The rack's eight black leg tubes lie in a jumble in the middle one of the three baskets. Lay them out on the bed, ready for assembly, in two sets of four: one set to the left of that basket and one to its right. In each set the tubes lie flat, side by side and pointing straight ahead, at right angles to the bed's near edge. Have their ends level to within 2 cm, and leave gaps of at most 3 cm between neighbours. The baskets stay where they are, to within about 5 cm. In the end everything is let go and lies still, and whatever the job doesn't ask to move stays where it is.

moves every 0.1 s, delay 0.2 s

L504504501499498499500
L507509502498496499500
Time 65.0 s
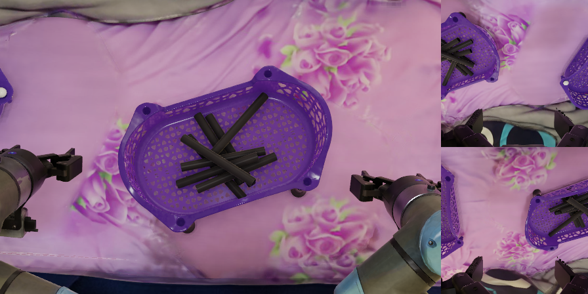C576 R572751299502589545400499506087 L428748309504588548400500507088

L517521505494490497500
L524530507491486496500
L538544511489482495460
L545553514489482495460
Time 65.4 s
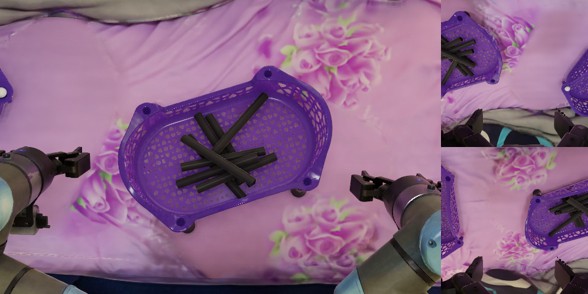C576 R572751299502589545400499506087 L432753310502590544400503499088

L551559516489481494460
L551560516489481494470
L552561515489481494485
L552561515489482495495
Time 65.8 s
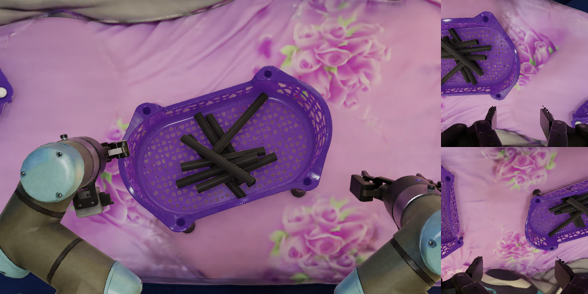C576 R572751299502589545400499506087 L448772314500595531403508475052

L552561515489482495500
L552560515489482495500
L553561515489481494500
L553560515489481494500
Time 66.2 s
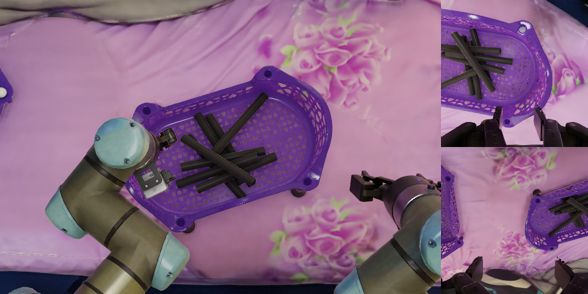C576 R572751299502589545400499506087 L467794319500598517413508452042

L552559516490482494500
L551558516490482494500
L543549513490482495500
L537540510489482495500
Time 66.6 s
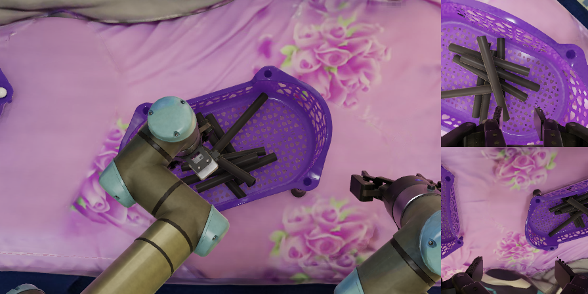C576 R572751299502589545400499506087 L486816324504600504427506432042

L524525507492487496500
L516517505495491497500
L507507503498496499500
L503503501
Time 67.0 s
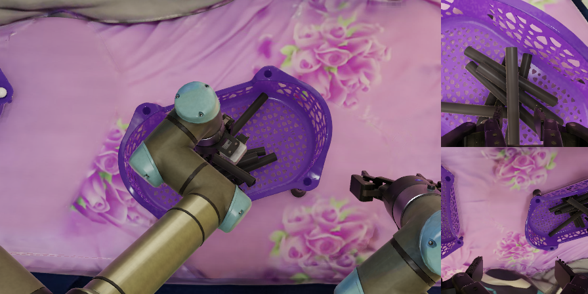C576 R572751299502589545400499506087 L498830327510599494442501418042

hold
hold
hold
L501509500
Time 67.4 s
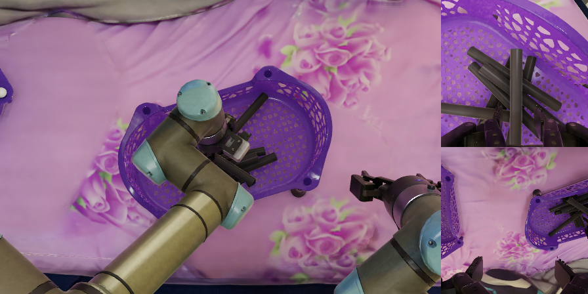C576 R572751299502589545400499506087 L500831327511599493444500417042

L502518500
L502528500
L502531499
L501528499
L501523499
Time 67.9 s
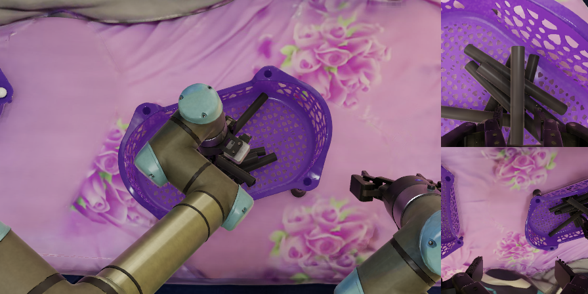C576 R572751299502589545400499506087 L500837327511599493444500417042

L500514500
L500510500
L500504500500500500460
L500502499500500500460
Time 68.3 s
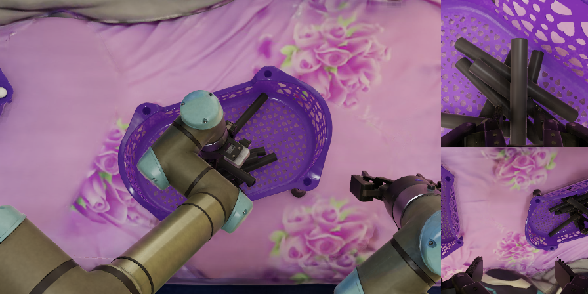C576 R572751299502589545400499506087 L500845327511599493444500417042

L500500499500500500460
L500500500500500500474
L500500500500501500481
L500500500500501500481
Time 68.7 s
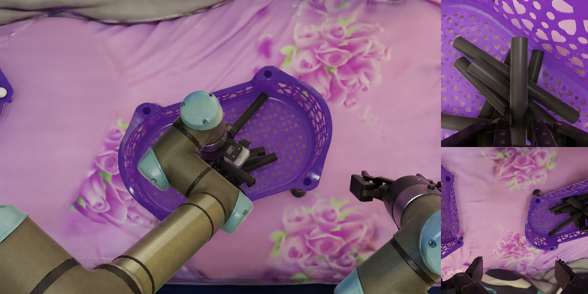C576 R572751299502589545400499506087 L500845327511599493444500417020

R496504501499497499500 L500494500500502500481
R492507501498494498500 L500489500501503500490
R482517502496485495500 L499473501501508500490
R474525503495478492500 L497462501502512500490
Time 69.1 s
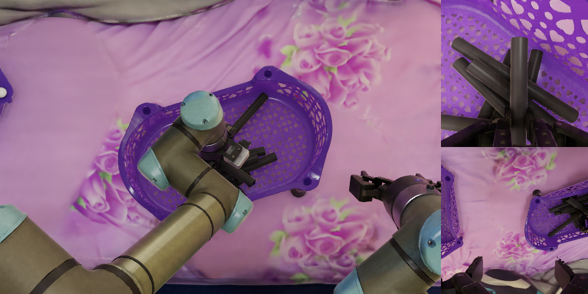C576 R572751299502589545400500505087 L500845327510599492443500418020

R460538505494473491460 L478452500502515501490
R453545507494472491460 L458451498502516501490
R447550507493472491460 L437460497502516501490
R446551507493472490460 L430470497502516500490
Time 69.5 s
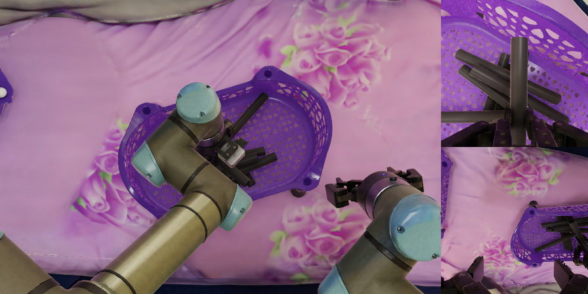C576 R561761300499592539403508477077 L496831327509599493432501427020

R445552507493472490475 L423483496502515501490
R445552507493472490484 L422488495502515501490
R446551507493472490500 L421494495502515501490
R445551507493472490500 L421496495502516501490
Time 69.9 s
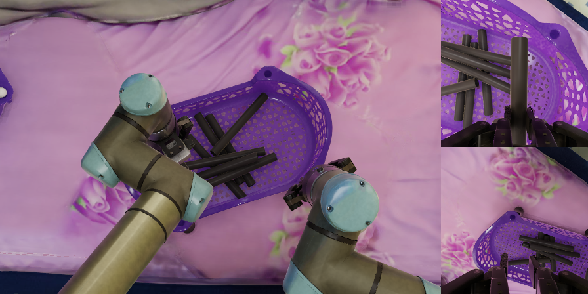C576 R541780304498596530419515444028 L470821327506600494419502442020

R446552507494472491500 L421499495502516501490
R446552507493472491500 L421501495502516501490
R446552507493472491500 L421505495502515501490
R445552507493472490500 L422508495502515501490
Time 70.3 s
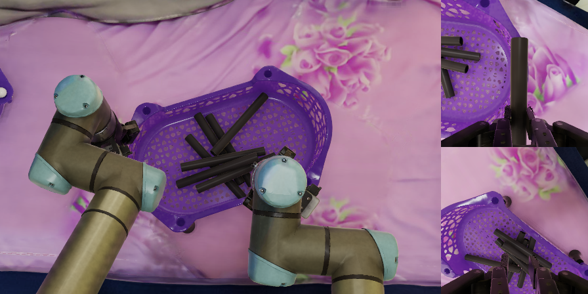C576 R522799307500598520446517418028 L441819326504600495409502459020

R445551508494472490500 L423515495502516501490
R446551508494472490500 L424520495502516501490
R447550508494472490500 L430532496502516501490
R448550507493472491500 L436541496501515501490
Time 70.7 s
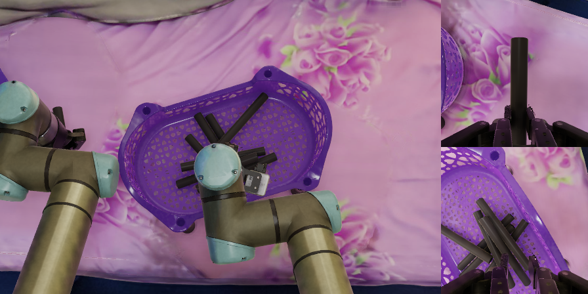C576 R502818311506599512480513403028 L413823325503600497402502478020

R456542506493473491500 L457546497501515501490
R464535505493474491500 L472544497501515501490
R477523504496480493500 L490533498501511501490
R484516502497486495500 L494524499501508501490
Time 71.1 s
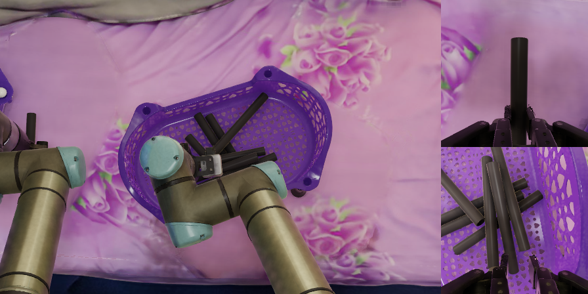C576 R484835314514599507516505401028 L392837325501600499400501497020

R494507501499494498500 L499511500500503501490
R497503501 L500505500
hold
hold
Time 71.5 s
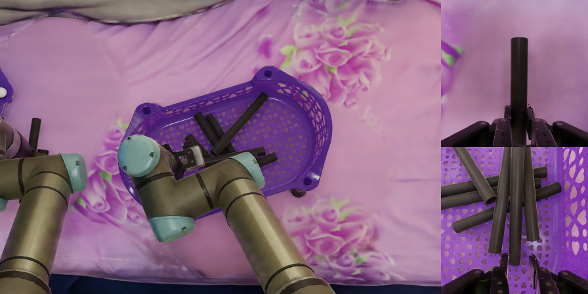C576 R479840315519598506532500405028 L390844325500600500400500506020

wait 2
R500509501 L500507500
R499517501 L500514500
R500527500 L500522499
R500530500 L500524499
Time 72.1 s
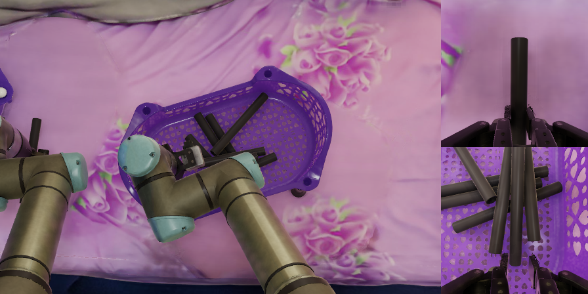C576 R479842315519598506532500405028 L390845325500600500400500506020

R500528499 L500522499
R500522499 L500518499
R500514499 L500511499
R500509499 L500508499
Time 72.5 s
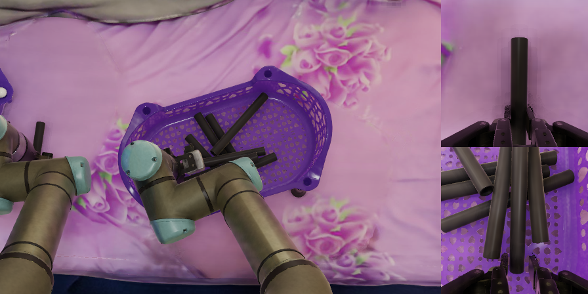C576 R479851315519598506532500405028 L390853325500600500400500506020

R500504500500501500472 L500503499500500500514
R500501499500501500472 L500502499500500500509
R500500500500500500474 L500500499500500500509
R500500500500500500481
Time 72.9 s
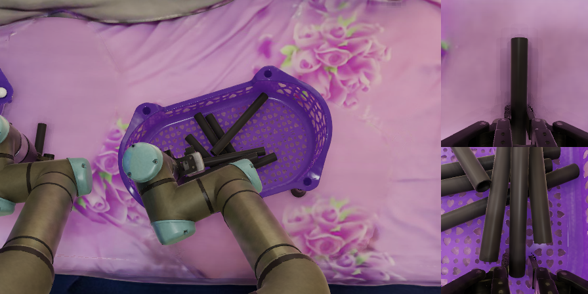C576 R479854315519598506531500405023 L390856325500600500400500506023

R500500500500500500481
R500500500500500500481
hold
hold
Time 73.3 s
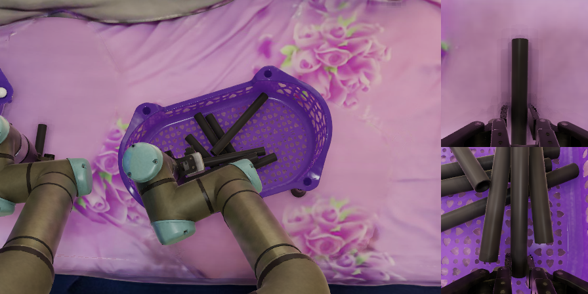C576 R479854315519598506531500405019 L390856325500600500400500506029

hold
R500494500 L500496500500502500500
R500488500 L500492500500504500500
R500472500 L500479500500509500500
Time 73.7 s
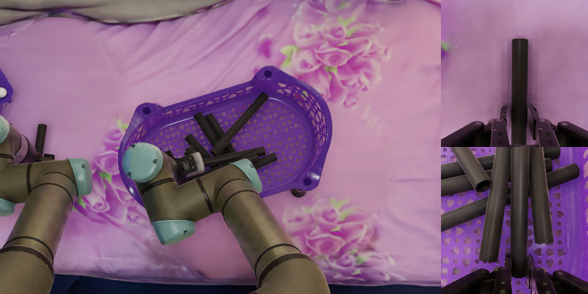C576 R479854315519598506531500405019 L390855325500600500400500506029

R500461500 L500470501500512500500
R514446503501504501490 L508456502500515500514
R527440506501507501490 L516450502500516500514
R549444510501516502490 L532449503501517500514
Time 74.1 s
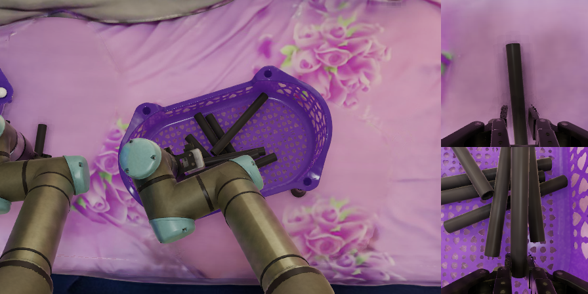C576 R480844315519598506531500405019 L391848324500600500402500518029

R559455511501522502490 L541455503501516500500
R571470513502528503490 L551465504500516500500
R574477512502528503490 L554471504500516500500
R577485513502529503490 L558479505500516500500
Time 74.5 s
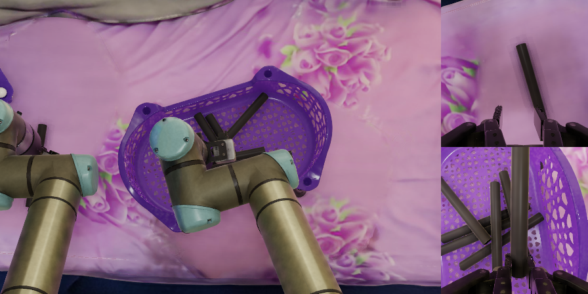C576 R497826318518598503510501401019 L402831325500600500407500538043

R577488513502529503490 L560482505500516500500
R577493513502529502490 L561487504500516500500
R577495513502529502490 L561488504500516500500
R577498513502529503490 L562492504500516500500
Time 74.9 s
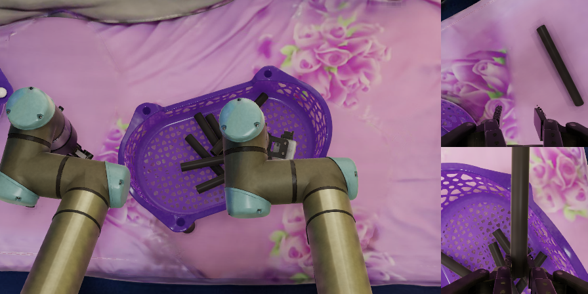C576 R525820321515599500474504404019 L423823325500600500417500556043

R578499513502529503490 L562494504500516500500
R578501514502529503490 L562496505500516500500
R578503515502529503490 L562497505500516500500
R577507514502529503490 L563500505499517500500
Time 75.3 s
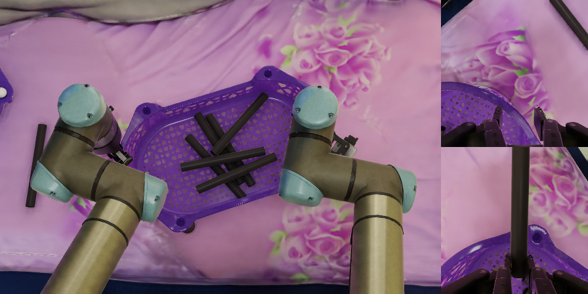C576 R554819325511599498440505420019 L446820326500600500430500572043

R577508514502529503490 L563501504500517500500
R576514514502529502490 L562506504500516500500
R575518514502529502490 L561509504500516500500
R570529513502529502490 L557520504499516500500
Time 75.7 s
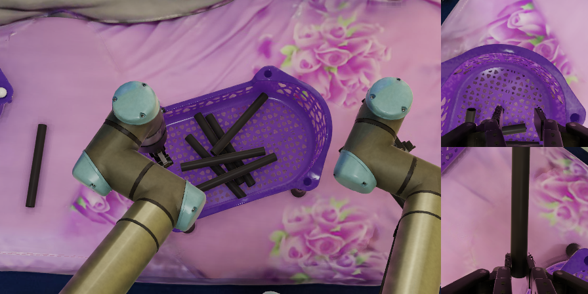C576 R582822329507600497415504447019 L469820326500600500447500585043

R566536512502529503490 L553527504500516500500
R547541509502528503490 L537533503500515500500
R531540506502527503490 L524533502500515500500
R512531503502520502490 L509526500499512500500
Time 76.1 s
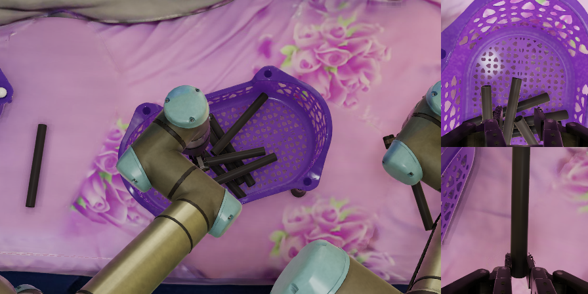C576 R607833332503600498402502482019 L489827327500600500465500594043

R506523501501514502490 L504519499499508500500
R500510500501506501490 L500509500500503500500
R500505499 L500505500
hold
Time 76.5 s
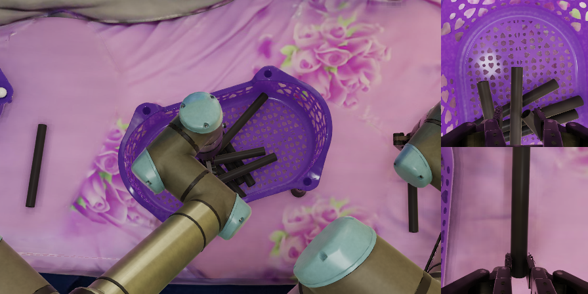C576 R613843334500600500400500506019 L493835327500600500478500598043

hold
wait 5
R500506500 L500509500
R500513500 L500518499
R500522500 L500528499500501500500
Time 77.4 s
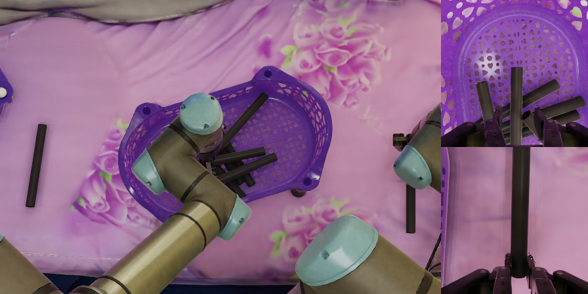C576 R613844333500600500400499507019 L493836327500600500478500598043

R500525500 L500531499
R500523500 L500528500
R500518500 L500523500
R499512499 L500514500
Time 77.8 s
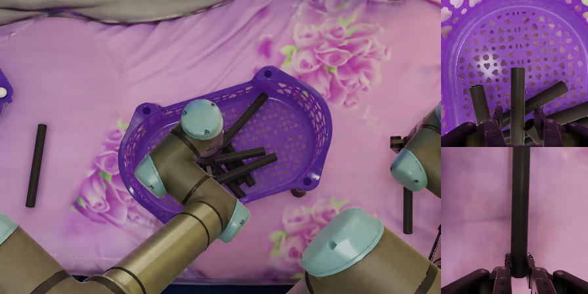C576 R613850334500600500400500507019 L493845327500600500479500598043

R499509499 L500510500
R499505499499500500514 L500503500500500500460
R500503500499500500509 L500501500500500500460
R500501500499500500509 L500499500500500500460
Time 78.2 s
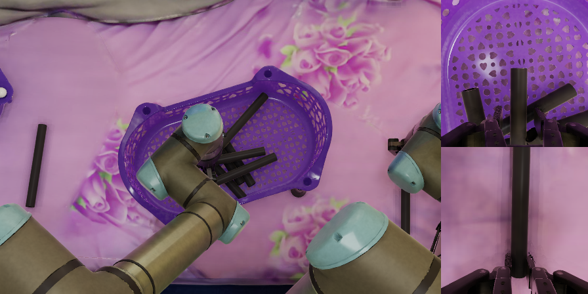C576 R613854333500600500400500507019 L493851327500600500479500598042

L500499500500500500474
L500499500500500500481
L500499500500500500481
L500499501500500500481
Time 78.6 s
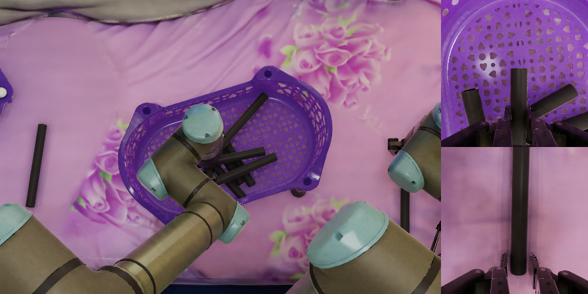C576 R613854333500600500400500507028 L493851327500600500479500598020

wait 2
R500495500500502500500 L500495500
R500490500500503500500 L500489500
R500476500500508500500 L500474500500498500490
R499466500501512500500 L500463500500495500490
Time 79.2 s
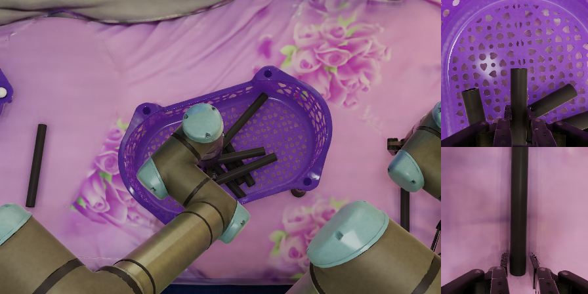C576 R613854333499600499400499508028 L493850327500600500479500598020

R489451499501516499514 L493447499500488500490
R479444498501516499514 L485438498500483500490
R463445497500516499512 L464443495500480500490
R453453495500516500500 L448454492501479500490
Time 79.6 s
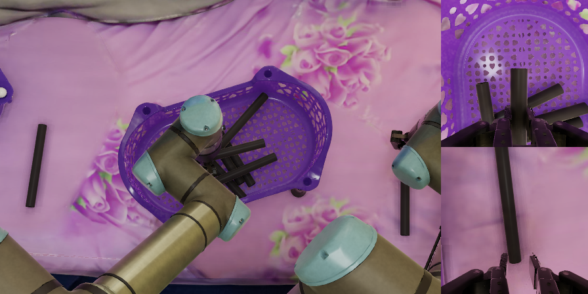C576 R610841333500600500403500524035 L492835327500600499470500595020

R441465493500516500500 L433474489500479500490
R437472492500516500500 L429485488500479500490
R434481492500516500500 L425496487500479500490
R433484492500516500500 L425499487500478500490
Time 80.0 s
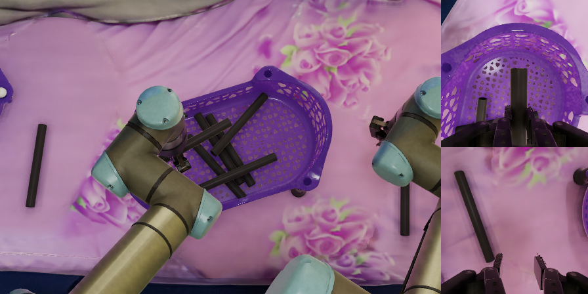C576 R593825332500600499410500543042 L473820325500600500446500584020

R432490491501516500500 L425501487500478500490
R431492491501516500500 L426501487500479500490
R432496491500516500500 L426501486500479500490
R432496491500516500500 L425502487500479500490
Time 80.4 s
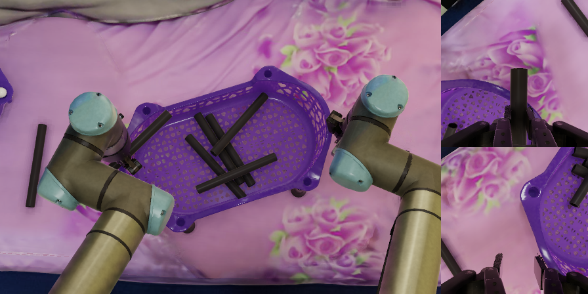C576 R568820330500600500420500560042 L445819321500600500425500566020

R432502491500516500500 L426510488500478500490
R432505491500516500500 L428517488500478500490
R436518492500516500500 L440536489499478500490
R441527492500516500500 L450549490499479500490
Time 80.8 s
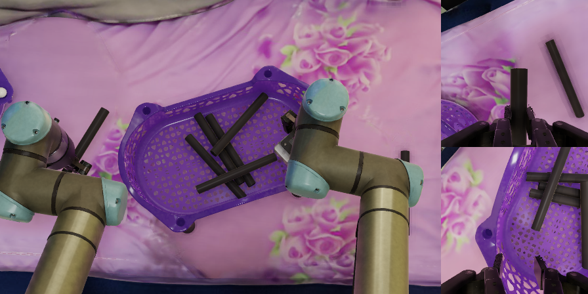C576 R543820328500600500434500575042 L418821318500600501410500544020

R459536494500516500500 L471553494499480500490
R475536497500515500500 L483548496500480500490
R491529499500511500500 L495534498500485500490
R495519499500507500500 L497524498500489500490
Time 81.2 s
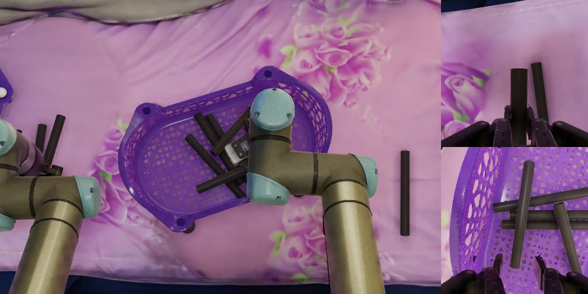C576 R524830326500600500451500587042 L401837316500600500402500519020

R499508499500503500500 L499510499500496500490
R500504499 L500505499
hold
hold
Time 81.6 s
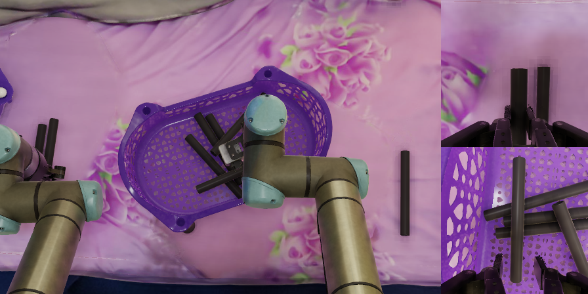C576 R522836326500600500459500591042 L400844316500600501400500506020

hold
R501509500 L500508499
R501518500 L500515499
R501528500 L500522500
R501531500 L500524500
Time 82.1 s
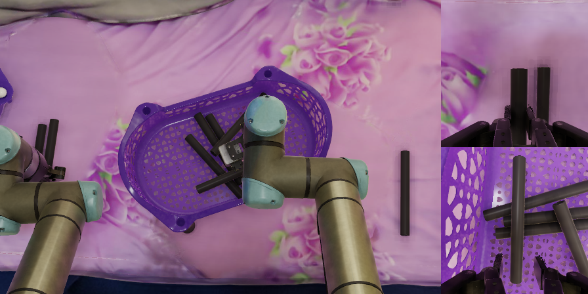C576 R522838326500600500459500591042 L400845315500600501400500507020

R501528500 L500521500
R500523499 L500518499
R500514499 L500511499
R500509500 L500508499
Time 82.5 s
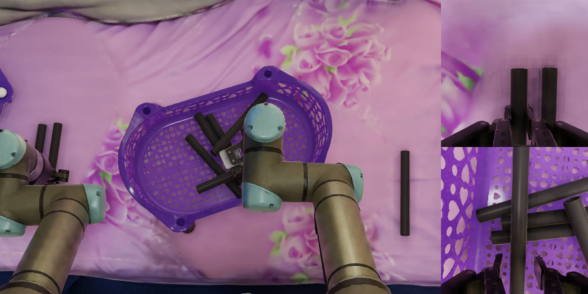C576 R522848326500600500459500591042 L400853315500600501400500507020

R500503500500501500460 L500503500499500500514
R500501500500501500460 L500502500499500500509
R500499500501500500461 L500500500500500500509
R500499500501500500477
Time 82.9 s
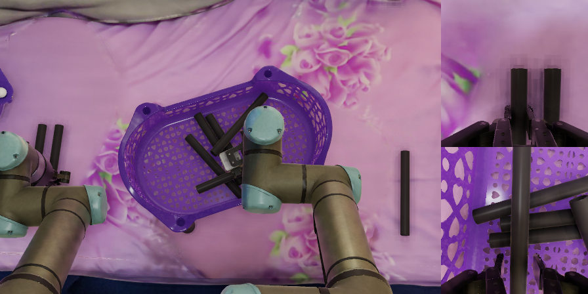C576 R522851326500600500459500591031 L400855315500600500400500507023

R500499500500500500480
R500499500500500500480
R500499501500500500480
hold
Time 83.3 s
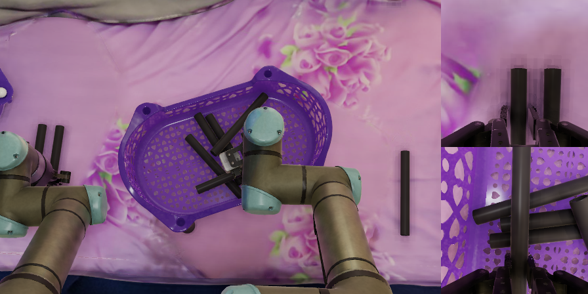C576 R522851326500600500459500591020 L400856315500600500400500507029

hold
hold
hold
R500495500 L500495500
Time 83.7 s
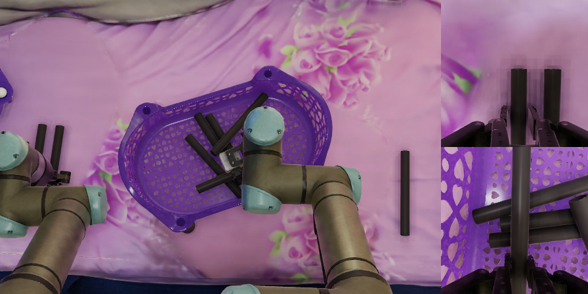C576 R522851326500600500459500591020 L400856315500600500400500507029

R500490500 L500489500499502500500
R500475500 L500474500499504500500
R500464500 L500463501499507500500
R510449501 L510447504499508500514
R520442501 L520439508498509501514
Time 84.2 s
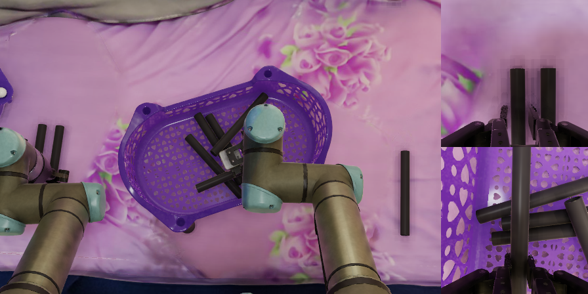C576 R522846326500600500459500591020 L400850315500600499400500510029

R541446501500497500490 L540442515498509501514
R554455501500494500490 L552452519499508501500
R567472501500486500490 L565468523499508500500
R569479502500480500490 L568475524499508500500
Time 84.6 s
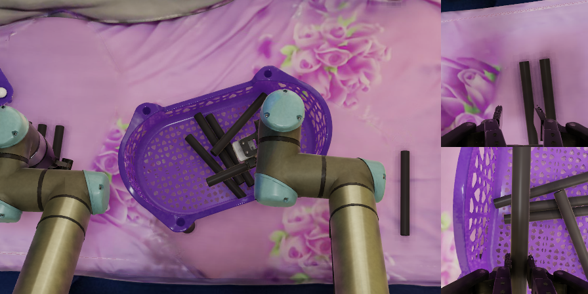C576 R532826326500600500457500591020 L410829318499600497402499521042

R572491501500475500490 L571485526498509500500
R573494501500474500490 L571489526498508501500
R573502501500474500490 L572495526498508501500
R573505502500474500490 L572497526498508501500
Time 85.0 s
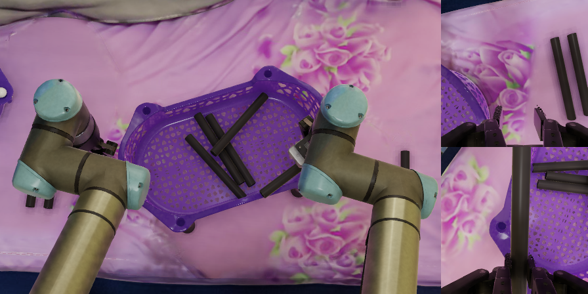C576 R557820325500600500436500577020 L435820327498600496405500531043

R571515502500474500490 L572501526498509501500
R570521501500474500490 L573502526498509501500
R560536501500474500490 L573505526498508501500
R552546501500474500490 L572507526498508500500
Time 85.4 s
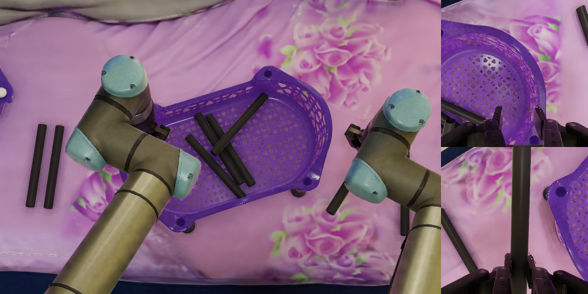C576 R583822325500600500414500552020 L462819335497600495409499541043

R533549500500475500490 L571512525498508500500
R519545499500476501490 L571515525498509500500
R506532499500482501490 L568524524498508501500
R503523500499488500490 L564530523498508501500
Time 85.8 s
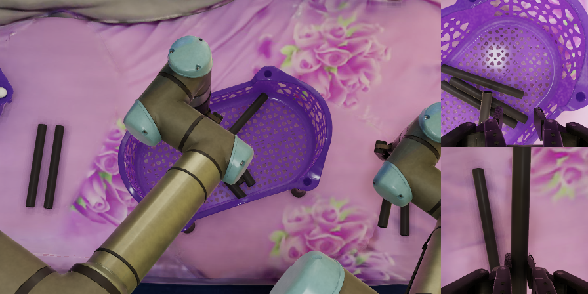C576 R601837324500600500402500521020 L489821344496600493414500550043

R500510500499495500490 L547536517498508501500
R499506499 L532537512499508501500
R499501499 L514531505499506501500
L507523502499504500500
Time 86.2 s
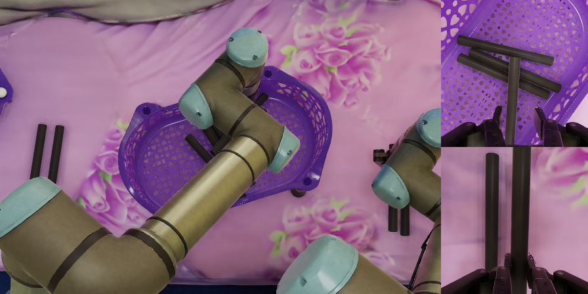C576 R602845324500600499400500507020 L510832351494599492419500559043

L501511500
L500506500
L498503499
L498503499
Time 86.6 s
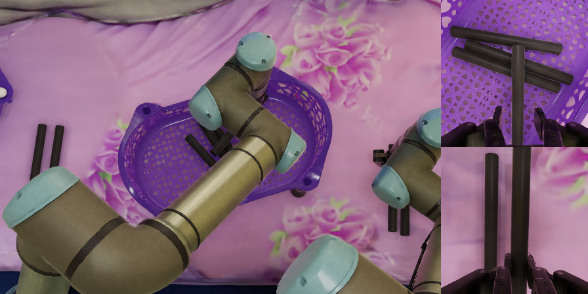C576 R602845324500600499400500507020 L513838352494599491422501563043

L499503499
L499502500
hold
hold
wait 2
